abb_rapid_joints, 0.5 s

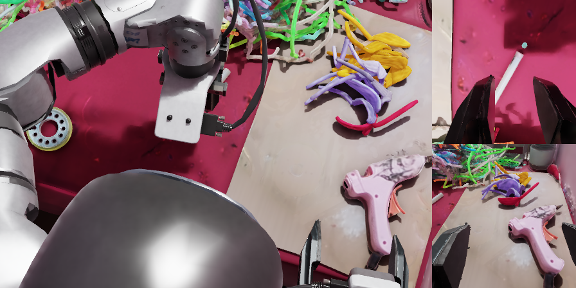R joints 52 -16 13 -44 7 -4 3, 163 -137 112, 94 17 -29, 18 -98 -2, 80. L joints -73 44 -66 19 10 -41 -87, 257 92 66, -19 -4 -98, -18 98 0, 32. Camera 64 -12 775, 21 8 -97, 35 -94 0
T_ROB_R: MoveAbsJ [52.0,-16.4,13.4,-43.6,7.3,-4.4,2.6], vmax, fine, tool0;
T_ROB_R: g_MoveTo 79.8;
T_ROB_L: MoveAbsJ [-72.7,44.2,-65.5,19.0,9.6,-41.1,-87.3], vmax, fine, tool0;
T_ROB_L: g_MoveTo 32.2;

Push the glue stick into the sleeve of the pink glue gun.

T_ROB_L: MoveAbsJ [-80.2,34.3,-76.7,36.1,20.0,-62.8,-77.6], vmax, fine, tool0;
T_ROB_L: g_MoveTo 31.9;
